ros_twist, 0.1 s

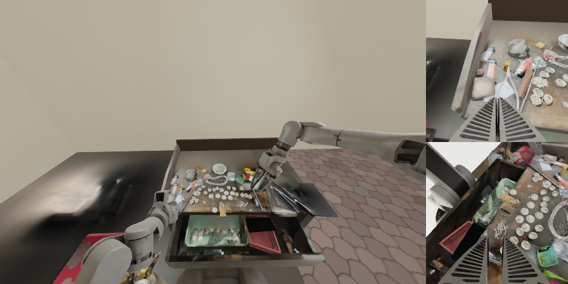R 443 -180 114, -25 43 -87, 87 50 0, 26. L 407 245 48, 70 7 -71, 10 -100 -1, 3. Base. Camera 50 32 661, 84 0 -55, -1 -100 -2

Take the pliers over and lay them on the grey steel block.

right_twist: {linear: {x: 0.000, y: 0.000, z: 0.000}, angular: {x: 0.00, y: 0.00, z: 0.00}}
right_gripper: {position: 0.026}
left_twist: {linear: {x: 0.003, y: 0.005, z: 0.004}, angular: {x: -0.05, y: 0.00, z: -0.02}}
left_gripper: {position: 0.000}
cmd_vel: {linear: {x: 0.000, y: 0.000}, angular: {z: 0.00}}
